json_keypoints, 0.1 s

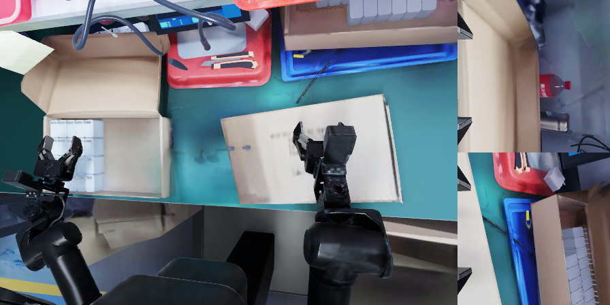R 326 -231 161, 71 9 -70, -2 -99 -15, 81. L 297 469 169, 93 2 -36, 0 -100 -5, 82. Camera 300 -197 902, -5 24 -97, 0 -97 -24
{"right": {"points": [241.3, -241.5, 245.0, 327.5, -180.6, 168.6, 325.2, -280.5, 153.3]}, "left": {"points": [184.8, 467.1, 212.0, 296.8, 418.2, 166.5, 296.9, 519.8, 171.3]}}

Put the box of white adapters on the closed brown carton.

{"right": {"points": [229.5, -200.7, 250.0, 312.8, -146.9, 169.6, 301.0, -230.5, 148.5]}, "left": {"points": [144.5, 467.5, 206.2, 260.4, 444.2, 157.8, 246.1, 530.2, 161.0]}}
